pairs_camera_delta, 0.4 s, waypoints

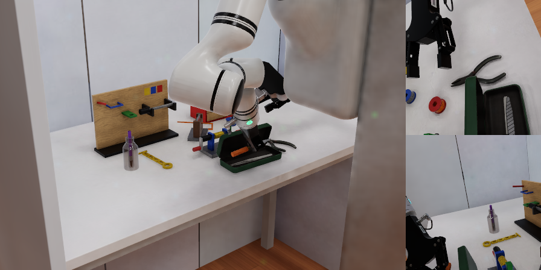R 159 -80 1395, -82 48 -30, -44 -22 87, 66. L 124 25 1283, 17 44 88, 49 73 -47, 7. Camera 578, 0 -92 -39

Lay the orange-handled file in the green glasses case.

R: position x=+0 y=+0 z=+0 rotation rx=+0.5 ry=-0.3 rz=+0.3 | L: position x=+4 y=+10 z=+15 rotation rx=+0.0 ry=-0.2 rz=-0.1 grip=-7
